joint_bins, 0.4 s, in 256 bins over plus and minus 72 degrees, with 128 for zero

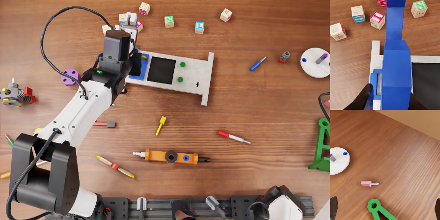R joints -49 55 48 -31 0 0, 208 -483 236, 52 -59 -61, -75 -66 0, 95. L joints -16 96 63 -12 -6 -3, 447 143 143, 71 -11 -70, -18 -98 -3, 25. Camera 37 35 886, 30 0 -95, -1 -100 -1

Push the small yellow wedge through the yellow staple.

128 128 128 128 128 128 255 128 120 127 121 128 128 70
